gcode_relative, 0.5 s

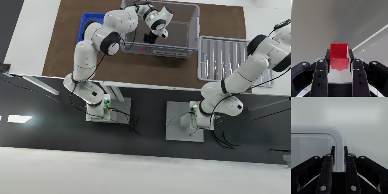R 521 -928 20, 26 0 -97, -2 -100 0, 21. L 435 73 26, -28 40 -87, -82 -57 0, 32. Camera -277 30 1180, 26 1 -97, 8 -100 1

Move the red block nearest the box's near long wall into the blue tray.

T1 G91 G1 X0.0 Y0.0 Z0.0 A0.0 B0.0 C0.0 S0.3
T2 G91 G1 X30.3 Y37.9 Z98.6 A-0.3 B-0.2 C-1.6 S0.3
